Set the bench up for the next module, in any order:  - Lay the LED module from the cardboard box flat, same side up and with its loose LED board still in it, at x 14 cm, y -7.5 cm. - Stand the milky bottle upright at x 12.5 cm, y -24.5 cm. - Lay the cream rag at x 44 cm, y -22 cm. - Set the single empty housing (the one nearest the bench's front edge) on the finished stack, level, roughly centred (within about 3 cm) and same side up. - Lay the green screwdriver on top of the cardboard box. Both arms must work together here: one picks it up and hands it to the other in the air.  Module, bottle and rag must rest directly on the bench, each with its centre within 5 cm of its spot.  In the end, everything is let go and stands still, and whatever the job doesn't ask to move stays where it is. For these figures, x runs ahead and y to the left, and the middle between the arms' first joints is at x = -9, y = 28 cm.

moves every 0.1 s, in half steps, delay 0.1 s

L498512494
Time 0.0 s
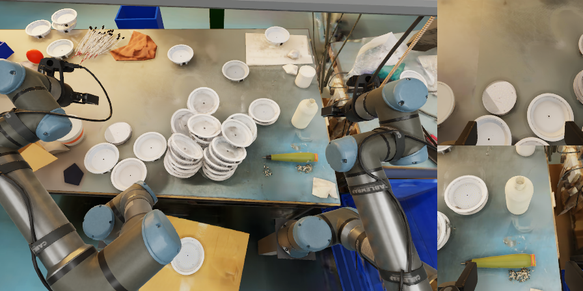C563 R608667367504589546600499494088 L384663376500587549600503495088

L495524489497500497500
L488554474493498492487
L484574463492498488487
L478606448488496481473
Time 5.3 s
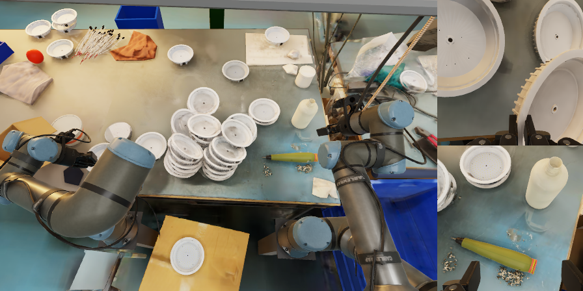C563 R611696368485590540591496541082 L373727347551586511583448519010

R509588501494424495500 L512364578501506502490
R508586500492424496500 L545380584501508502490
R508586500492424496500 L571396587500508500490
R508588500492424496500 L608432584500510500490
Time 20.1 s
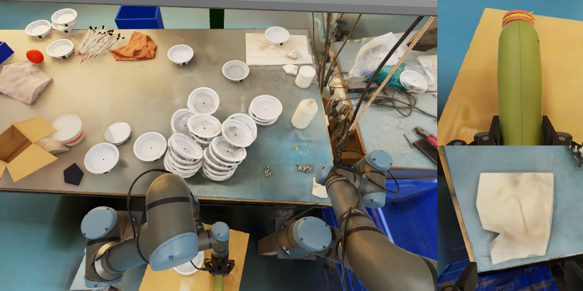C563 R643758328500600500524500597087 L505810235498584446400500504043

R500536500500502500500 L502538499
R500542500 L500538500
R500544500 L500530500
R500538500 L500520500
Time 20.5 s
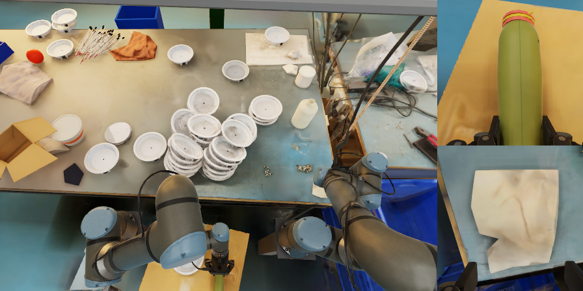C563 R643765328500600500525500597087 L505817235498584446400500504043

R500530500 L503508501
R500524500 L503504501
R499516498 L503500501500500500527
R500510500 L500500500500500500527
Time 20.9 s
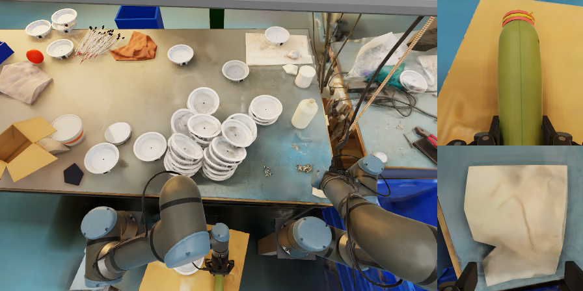C563 R643769328500600500525500597087 L505818235498584446400500504043

R500506500500502500493 L500500500500500500527
R500502500500502500493 L500500500500500500521
R500500500500500500494 L500500500500500500507
hold
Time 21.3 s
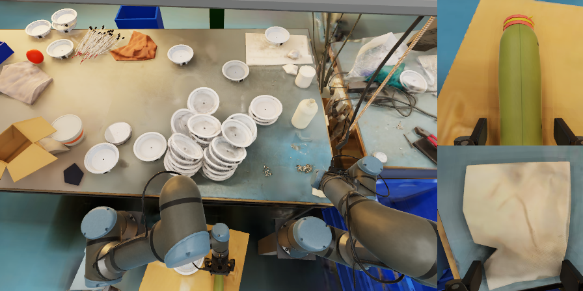C563 R643770328500600500526500597080 L505818235498584446400500504070

hold
hold
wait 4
R500500500500500500493
R500498500500500500493
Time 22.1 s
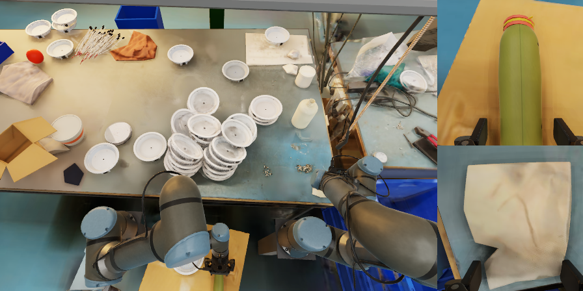C563 R643770328500600500525500597080 L505818235498584446400500504070

R500494500500500500485
R500492500500500500490
R500490500500500500479
R500490500500500500480
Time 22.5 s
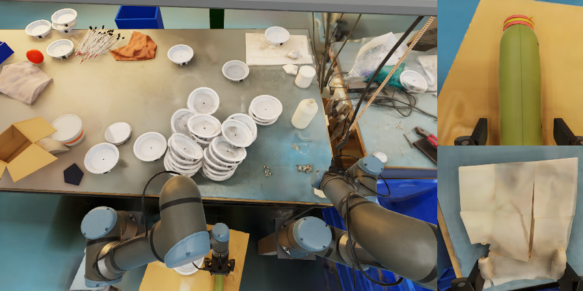C563 R643769327500600500525500597073 L505818235498584446400500504070

R501488502500500500468
R501488502500500500469
R501486502502500499460
R501484502502500499460
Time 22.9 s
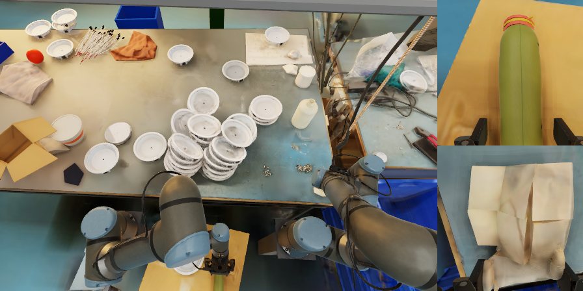C563 R643767327500600500525500597066 L505818235498584446400500504070

R501484502500500500460
R500484500500500500460
R500486500500500500460
R500486500502500499464
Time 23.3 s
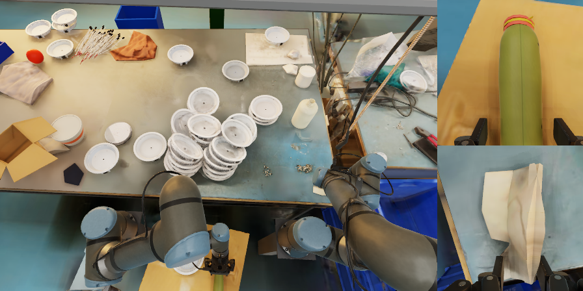C563 R643764327500600500525500597021 L505818235498584446400500504070

R499476503500500500480
R499462504500500500486
R491436519500500500489
R483420533500500500490
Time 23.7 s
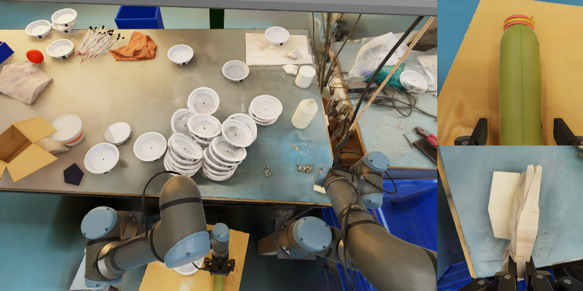C563 R643758328500600500525501597011 L505818235498584446400500504070

R468422558502500499490
R462438573
R464464568
R474478552
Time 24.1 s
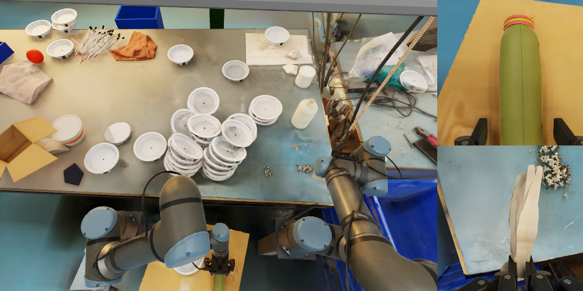C563 R637746339500600500525500597011 L505818235498584446400500504070

R485492526
R493496511
hold
hold
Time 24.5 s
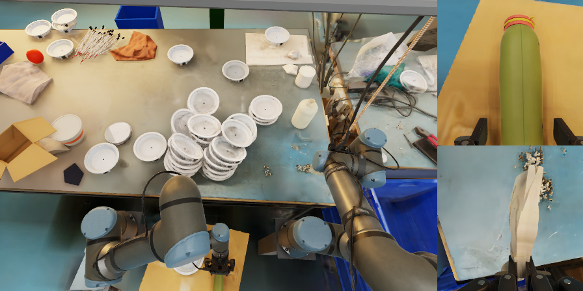C563 R635745342500600500525500597011 L505818235498584446400500504070

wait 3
R498502515 L499488504
R497504530 L500474506
R492506569 L500444515
R490508595500502500490 L502422520
R484512631 L486406521512480498500
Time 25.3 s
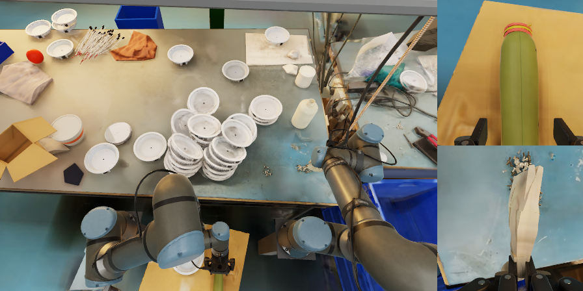C563 R634746353500600500526500597011 L505810237498584446400500504070

R482514646500504500490 L469408516522462497500
R482516650 L446436502532444496494
R484514639 L441466493532442496494
R489520619 L435492485535438498488
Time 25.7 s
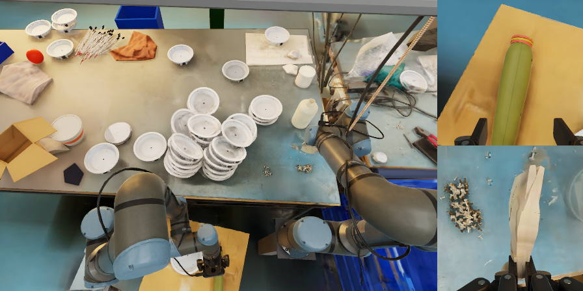C563 R631748378500600500527500596011 L497797238513592462403504475064

R490526608500502500490 L439498485535438498493
R494540583 L440504483535438498488
R498546568 L441506485534438496493
R503548543 L441506485534438496488
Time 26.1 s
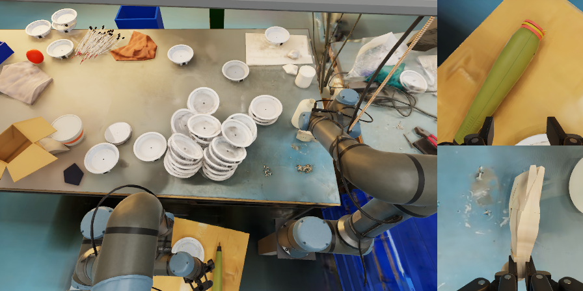C563 R630754395500600500528500596011 L486797236524597491420515442052

R504542532 L441504485534438496493
R503532518 L439506485535440498487
R502524512 L438502484535440498492
R502512506 L436502484534442496486
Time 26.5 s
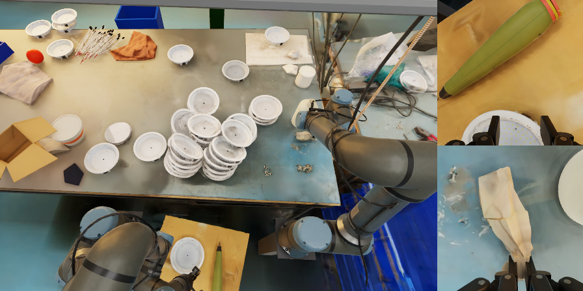C563 R630760399500600501528499596011 L475799233523595523447532421039

R501508502 L436502482532442496493
R499506498497500499540 L440502481528452496492
R499506498497500499540 L444502482522460497500
R501506496497500499540 L458502486514474498500
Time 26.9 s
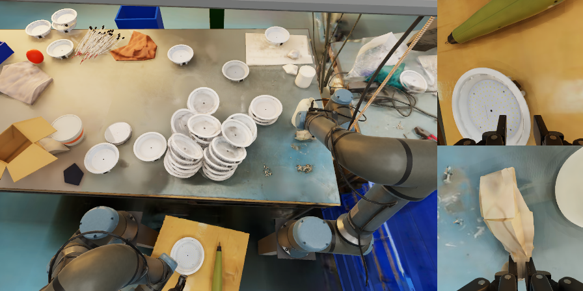C563 R630761400500600501528499596024 L463799230514588546474548416031

R501504496498500501536 L467502489510480499500
R501504496498500501524 L484500495506492498500
R501504497498500501511 L493500498
R501504497
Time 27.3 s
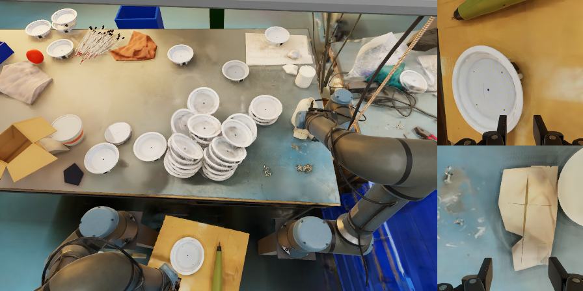C563 R630761400500600501528499596061 L459799229511585551482552416031

R501504497
R501504497
R501504497
R501504497
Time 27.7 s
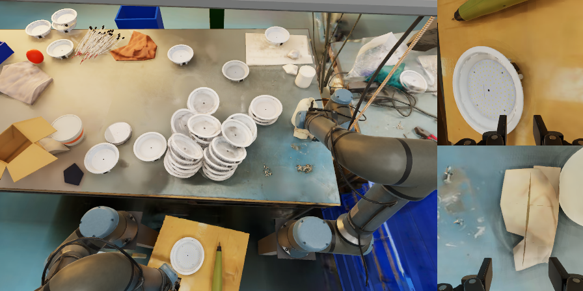C563 R630761400500600501528499596061 L459799229511585551482552417031

R499504498
R499504498
R499504498
R501504497
R501504497
R499504498
R499492498 L501510504
R499478498 L503520510
R499444498 L505542524
R501418502 L508558531
R501382502 L509566535
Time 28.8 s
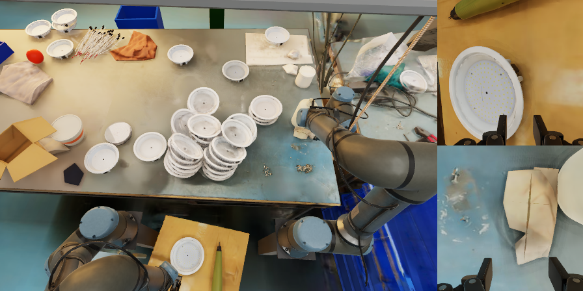C563 R630753399500600500528500596061 L460806232511585551482552416031

R501366502500496500500 L508562533
R501350502500490500500 L506550527
R501350502500484500500 L505542524
R489354520502480499500 L505528515
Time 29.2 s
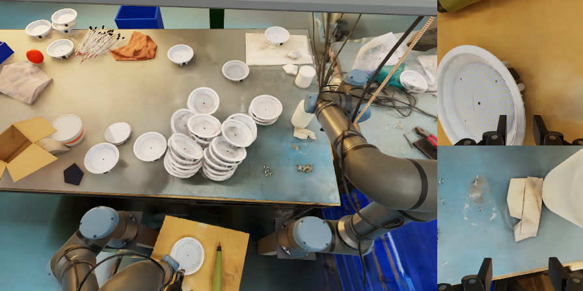C563 R630727399500600499523501597061 L461815237511585551482552417031

R481362539502478499500 L504520511
R460408580500478500500 L501508504500500500470
R448452602500480500500 L501502502500500500470
R446496603500484500500 L500498500500500500470
